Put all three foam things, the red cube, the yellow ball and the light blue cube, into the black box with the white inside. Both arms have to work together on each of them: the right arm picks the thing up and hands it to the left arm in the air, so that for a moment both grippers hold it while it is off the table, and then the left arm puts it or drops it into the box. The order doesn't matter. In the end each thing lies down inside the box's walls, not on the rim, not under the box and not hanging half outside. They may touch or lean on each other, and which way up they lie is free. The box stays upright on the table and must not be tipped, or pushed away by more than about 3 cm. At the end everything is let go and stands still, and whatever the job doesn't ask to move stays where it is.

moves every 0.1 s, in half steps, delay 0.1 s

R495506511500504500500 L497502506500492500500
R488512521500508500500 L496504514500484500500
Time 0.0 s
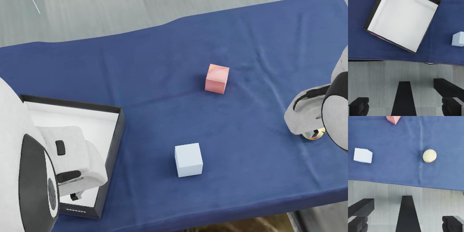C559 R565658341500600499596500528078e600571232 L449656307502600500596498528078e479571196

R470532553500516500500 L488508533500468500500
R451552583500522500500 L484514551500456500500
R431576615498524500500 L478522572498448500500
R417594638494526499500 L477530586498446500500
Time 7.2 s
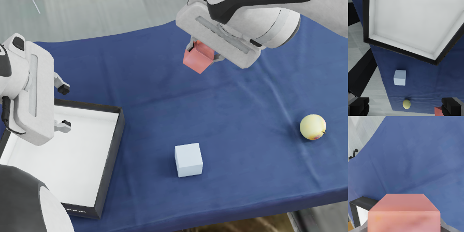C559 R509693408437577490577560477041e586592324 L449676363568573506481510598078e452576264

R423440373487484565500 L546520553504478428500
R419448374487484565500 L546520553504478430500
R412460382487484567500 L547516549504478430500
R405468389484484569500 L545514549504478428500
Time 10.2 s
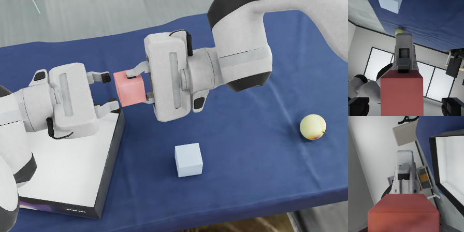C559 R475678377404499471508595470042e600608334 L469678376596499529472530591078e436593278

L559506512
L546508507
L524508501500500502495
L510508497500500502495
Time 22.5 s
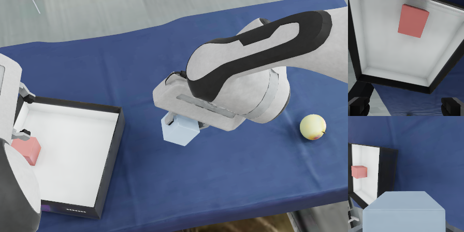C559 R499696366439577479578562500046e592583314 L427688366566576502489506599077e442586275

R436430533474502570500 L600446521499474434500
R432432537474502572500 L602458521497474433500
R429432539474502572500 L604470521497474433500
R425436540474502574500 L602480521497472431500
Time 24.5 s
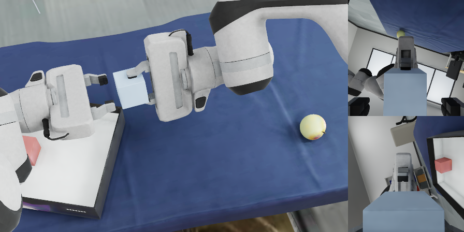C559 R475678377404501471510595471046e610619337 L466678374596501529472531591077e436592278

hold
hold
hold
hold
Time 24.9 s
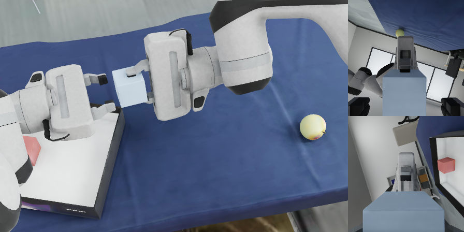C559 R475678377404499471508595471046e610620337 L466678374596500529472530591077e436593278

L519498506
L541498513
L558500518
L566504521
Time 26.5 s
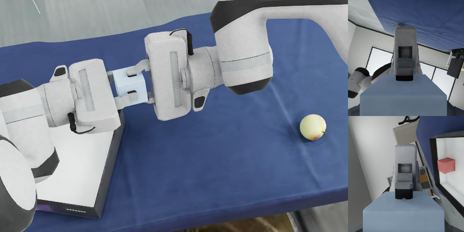C559 R475678377404499471508595471046e610620337 L478678378596499529473530591052e439593280

L498500500500500502495
R498500496 L496500500500500502495
R498500496 L496500500500500502495
R498500496 L496500500500500502495
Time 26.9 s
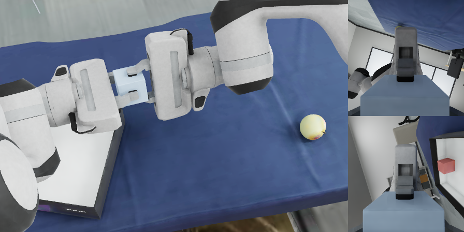C559 R475678378404499472508595471046e610620337 L478678378596500529473530591046e440593280

R498500496 L496500500500500500495
R498500496 L496500500500500500495
R498500496 L496500500500500500508
R498500496
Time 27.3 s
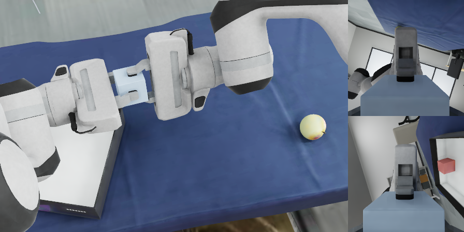C559 R475678378404499472508595471046e610620337 L478678378596500529473530591045e440593280

R498500496
R498500496
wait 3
R502500498500500498532
R504500498500500498532
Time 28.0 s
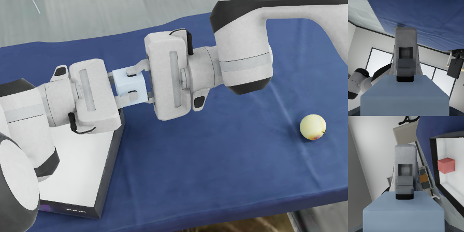C559 R475678377404499471508595471057e610620337 L477678378596500529472530591046e440592280

R522500504500500498521 L490498497
R539502512 L485496494500502500500
R586508523503500492500 L459496486502508516500
R630516528504500486500 L434494477503514530500
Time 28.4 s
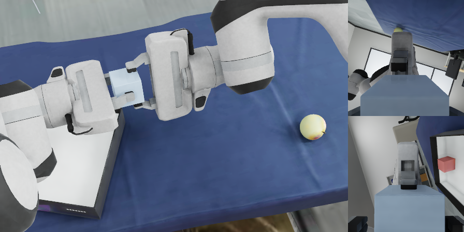C559 R476677377405500470509596472078e612618336 L475679378595501530471530591046e440592279

R666526528512496467500 L413494470505522549500
R685530522520494450500 L403492467505526561500
R690534515525492436500 L401494467505528567500
R686532506530490429500 L405500468503528569500
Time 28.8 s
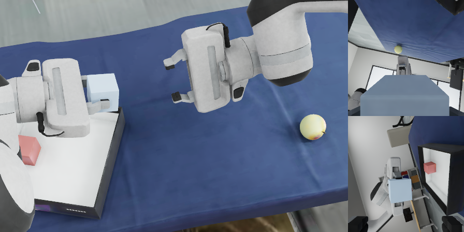C559 R502681382406517469524595481077e619607328 L459680373594527520474518595046e441589276

R683536500530490425500 L411512470502528571500
R682538496533490423500 L415524471500526570500
R682542494533490423500 L418542473500528570500
R684544494530492425500 L422554473503528569500
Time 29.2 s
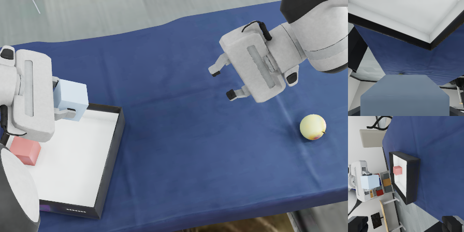C559 R528687383421553470556583498077e616590315 L444682369580559510481508598046e444585273

R684546494530492425500 L432572477503530569500
R682550494532492427500 L440584477503530569500
R676558495534492427500 L454596477503530569500
R665566498536492429500 L464604476503530569500
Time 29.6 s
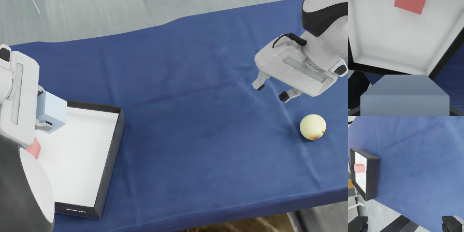C559 R556695382447581476581557513077e609579305 L432693367554584504492501600046e447584274

R643570498536492429500 L474610479503532569500
R621572497536492431500 L480616480503532569500
R587570499535492435500 L486616484501528564500
R560566501533492439500 L491614487501524563500
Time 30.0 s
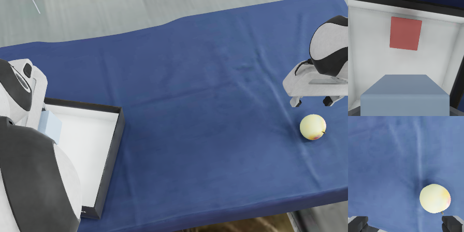C559 R578705381481597488595522524077e603576302 L427707365521598501507497600046e452585278

R530554501527494459500 L495602489499518544500
R510542503519496476500 L499592490499512530500
R499526506513498489500 L499578492496506516500
R499516508508500497500 L497568492497502508500
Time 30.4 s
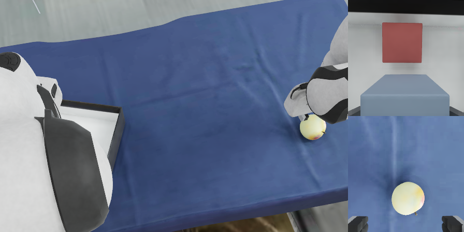C559 R582711380500600497596501529077e599576304 L427720364502600502515498599046e456589284

R499512508506502501500 L497552494
R497512508 L498542496
R497512508 L500530498
R497512508 L502524500
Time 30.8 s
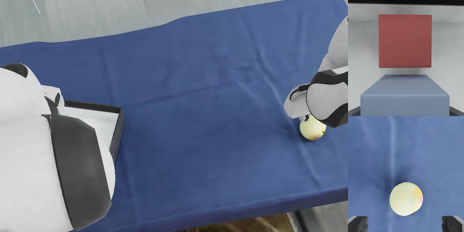C559 R582711381501600498596500528077e599576304 L426724364501600502515498599046e456592286

R495512506 L502520500
R496512504 L502520500
R496512502 L502520500
R498508502 L502520500
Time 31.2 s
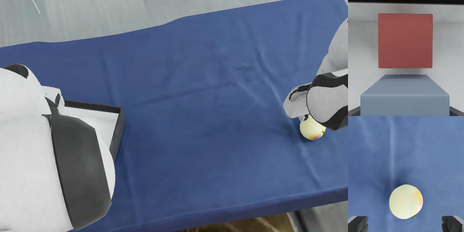C559 R582712381500600500596500528077e599577305 L426724364501600502515498599046e456592286

R500504502 L502518500
L502514502
R500498504 L502508502
R500498504 L504502502
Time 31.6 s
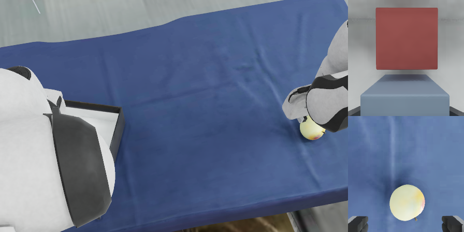C559 R582713381500600499596500528077e599577305 L426727363500600500516500599046e456594287

R500498504 L502498502
R500498504 L502496500
R500498504 L500496498
L498496498
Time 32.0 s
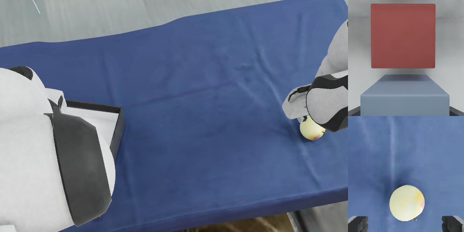C559 R582713381500600500596500528077e599577305 L426727364500600500515500599046e456594288

L500496498
L500496498
L502496498
L502496498
L502496498
L500496498
L500496498
L500496498
L500498498
hold
L500500496
L500500496
R502530498 L500500496498500500533
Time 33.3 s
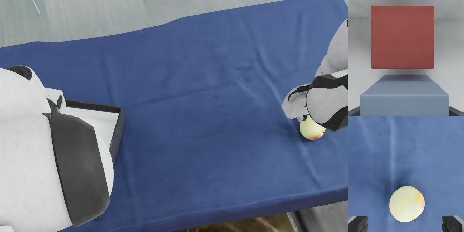C559 R581713382500600500596500528077e599578306 L426727364500600501515499599046e456594288

R502560498 L500500496498500500533
R500584498 L500500496498500500521
R498598504 L500500496
R495584506 L500500496
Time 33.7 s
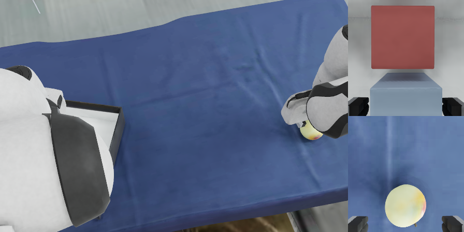C559 R582721380502600498596499528077e600581311 L426727364500600501515499599079e456594288

R495564510
R497536512
R497514512506500503500
R499502512506500501500
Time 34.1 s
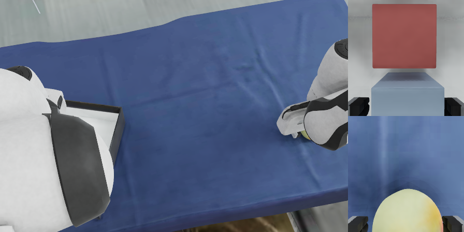C559 R582730380501600497596500528077e600586317 L426727364501600500515500599078e456594288

R499496510506500501500
R497496508506500503495
R497496506506500503495
R500498502504500502495
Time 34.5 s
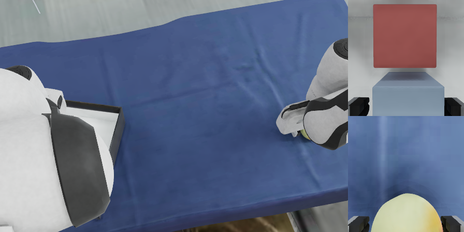C559 R582730381501600498596500528068e600587318 L426727364501600500515500599078e456594287

R500498500502500500495
R500500496502500500495
R500500496502500500495
R499500494500500500495
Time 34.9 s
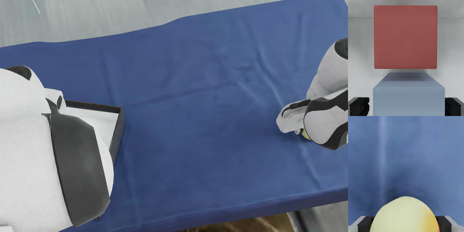C559 R582729382500600500596500528062e600587318 L426727363501600500515500599078e455594287

R499500494500500500495
R500500496500500500495
R500498496500500500495
R500498498500500500495
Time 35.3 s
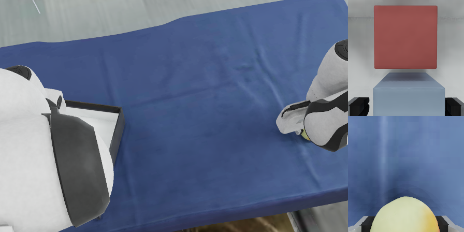C559 R582730381500600500596500528054e600587318 L426727363501600500515500599078e456594287

R500482500500500500495 L500490500
R498466500500500500495 L500482500
R482426500495502508495 L502456500500500498500
R464388498490504517508 L504434500500498496500
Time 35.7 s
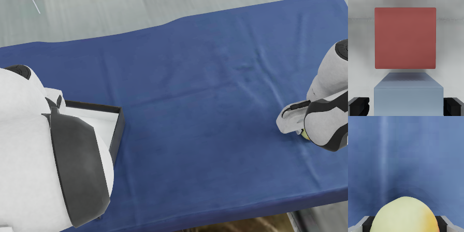C559 R581728382499600501596500528052e600585315 L426725364501600500515500599078e456592286

R438366495483504530500 L506416501500492480500
R420356491478504540500 L510404497498486464500
R399368487475502548500 L512400497498480447500
R383384487472502553500 L512400503501480438500
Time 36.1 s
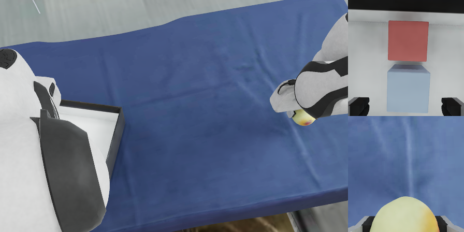C559 R569710383482598493596519522053e602579307 L428713363513599497509502600078e454587281

R368400492472502557500 L515404512501478434500
R358410497471502561500 L520408516503478432500
R349420502471502563500 L530410523504478430500
R343424505473502565500 L537412528504478430500
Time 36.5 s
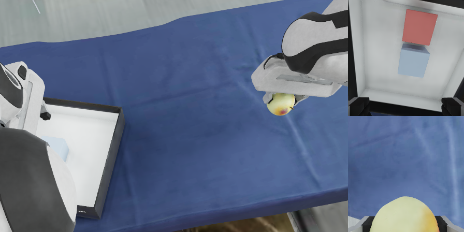C559 R553698381461591484590541515053e602576303 L430700362540592497498504600078e450583275

R338432507473504567500 L545416531506478430500
R334436508472504569500 L550420536506478430500
R334440508472504571500 L560430539505476432500
R330440510472504573500 L568440542505476432500
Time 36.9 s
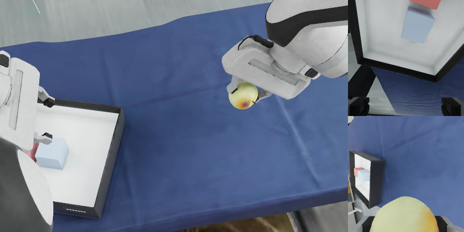C559 R530690380439575475577564504053e604580308 L437687363568573502488509599078e446583272

R328442509472506573500 L576456544503474432500
R324444509472506575500 L579468547501472432500
R326446507474506576500 L579484547500472430500
R328448509474508576500 L580492545500472430500
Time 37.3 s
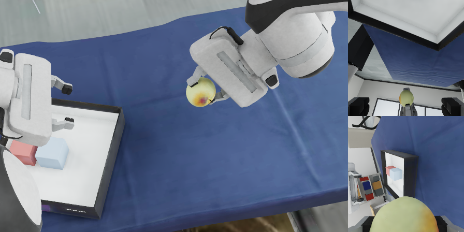C559 R504685377418548469553584490053e607591320 L451679367589544511480517597078e443585273

R342452511476512574500 L570498542500470430500
R356456514476514574500 L562498541500470430500
R381462517479514566500 L546498537501472440500
R401464521482514558500 L533498534501476450500
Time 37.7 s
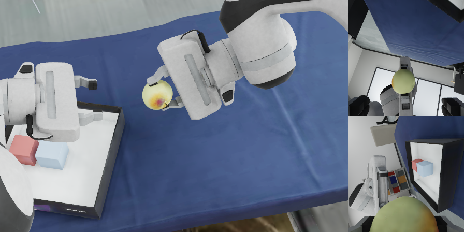C559 R483682374408519466528593477053e608605331 L463679370597515521476527593078e440589276

R429466526489512543500 L517496530504480466500
R447464528497512532500 L507494527504486478500
R466460531500510522500 L497492524505488487500
R477458530502510518500 L492490521507490491500
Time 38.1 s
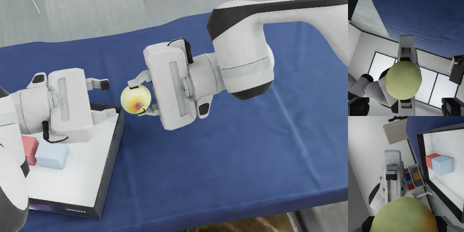C559 R476683373406506467516594470053e607615336 L467679372597504524476532592078e438592278

R485458531504508515500 L490492521507490493500
R487458529504508515500 L488492521507490493500
R487460527505508513500 L488494521507490493500
R487462525505508513500 L490494521507490493500
